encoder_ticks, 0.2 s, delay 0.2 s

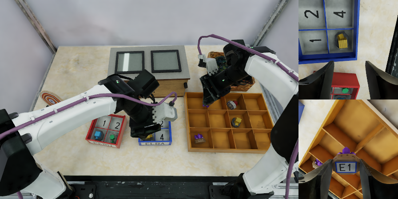R joints 4 105 85 -61 -24 -29, 343 -230 106, 11 42 -90, 57 -77 -29, 42. L joints -46 100 79 -55 22 38, 210 24 114, -12 -42 -90, -99 -3 14, 53. Camera -5 -5 709, 50 2 -87, 0 -100 -2
2090,3240,3013,1350,1776,1720,42,1526,3186,2952,1417,2294,2475,53

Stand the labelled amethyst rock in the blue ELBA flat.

2090,3161,2905,1364,1531,1849,31,1580,2998,2730,1704,2448,2435,54
